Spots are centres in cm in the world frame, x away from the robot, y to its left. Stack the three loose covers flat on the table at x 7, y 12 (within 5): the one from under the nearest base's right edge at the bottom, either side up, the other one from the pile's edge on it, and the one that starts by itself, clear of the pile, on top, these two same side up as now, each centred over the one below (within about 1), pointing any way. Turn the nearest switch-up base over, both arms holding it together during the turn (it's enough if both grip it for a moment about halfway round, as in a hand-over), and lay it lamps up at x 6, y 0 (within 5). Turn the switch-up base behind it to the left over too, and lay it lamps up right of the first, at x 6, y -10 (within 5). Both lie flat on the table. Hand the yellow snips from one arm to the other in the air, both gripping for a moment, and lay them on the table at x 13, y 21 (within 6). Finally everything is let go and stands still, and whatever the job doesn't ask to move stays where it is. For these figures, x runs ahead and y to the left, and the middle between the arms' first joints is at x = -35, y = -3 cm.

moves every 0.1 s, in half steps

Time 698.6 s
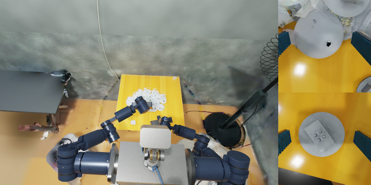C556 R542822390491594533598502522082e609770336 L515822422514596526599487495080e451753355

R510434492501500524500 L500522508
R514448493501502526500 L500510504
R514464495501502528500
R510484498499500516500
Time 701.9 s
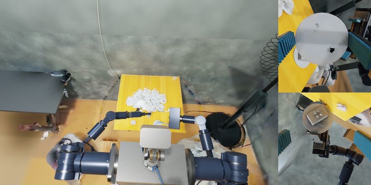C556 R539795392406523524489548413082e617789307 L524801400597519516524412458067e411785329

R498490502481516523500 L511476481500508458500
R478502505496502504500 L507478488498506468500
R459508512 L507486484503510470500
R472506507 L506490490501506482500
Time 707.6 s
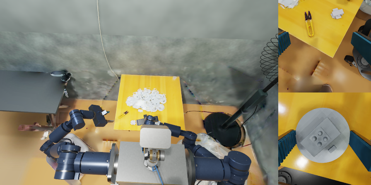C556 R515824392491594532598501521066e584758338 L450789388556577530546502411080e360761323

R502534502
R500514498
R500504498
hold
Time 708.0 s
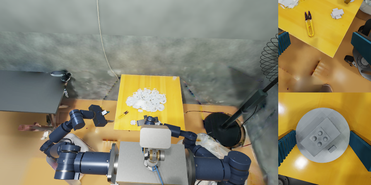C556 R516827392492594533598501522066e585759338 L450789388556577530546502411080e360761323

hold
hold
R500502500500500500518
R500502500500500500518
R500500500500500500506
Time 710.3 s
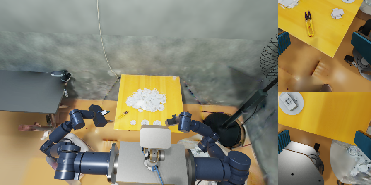C556 R568798377494597522598501522084e623765342 L450789388556577530546501411080e361761323

hold
hold
hold
hold
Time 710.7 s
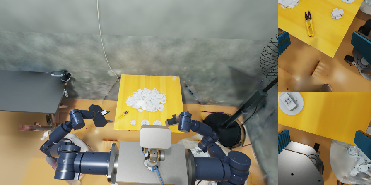C556 R568798377494597522598501522084e623764342 L450789388556577530546501411080e361761323

hold
hold
hold
hold
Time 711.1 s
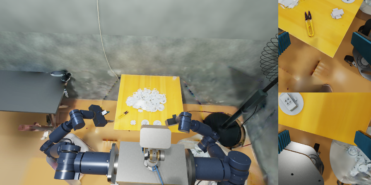C556 R568798377494597522598501522084e623764342 L450789388556577530546501411080e361761323

hold
hold
hold
hold
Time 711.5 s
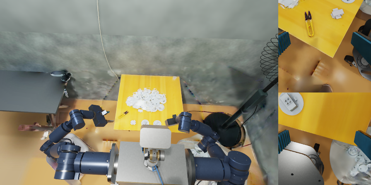C556 R568798377494597522598501522084e623764342 L450789388556577530546501411080e361761323

done
